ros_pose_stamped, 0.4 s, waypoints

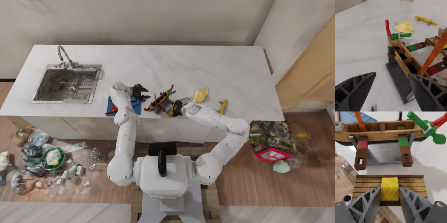R 517 -72 111, 47 43 -77, 66 -75 -1, 24. L 630 126 161, 27 -75 -60, -94 -33 0, 49. Camera -182 -29 1351, 48 1 -88, -2 -100 -2
right_pose: {position: {x: 0.5166, y: -0.0718, z: 0.1108}, orientation: {x: -0.879, y: -0.332, z: -0.317, w: 0.127}}
right_gripper: {position: 0.0242}
left_pose: {position: {x: 0.6296, y: 0.1256, z: 0.1609}, orientation: {x: 0.731, y: -0.516, z: 0.364, w: 0.259}}
left_gripper: {position: 0.0494}

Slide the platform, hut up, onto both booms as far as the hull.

right_pose: {position: {x: 0.5148, y: -0.0617, z: 0.1148}, orientation: {x: -0.861, y: -0.361, z: -0.331, w: 0.135}}
right_gripper: {position: 0.0000}
left_pose: {position: {x: 0.6294, y: 0.1261, z: 0.1613}, orientation: {x: 0.730, y: -0.517, z: 0.365, w: 0.258}}
left_gripper: {position: 0.0501}
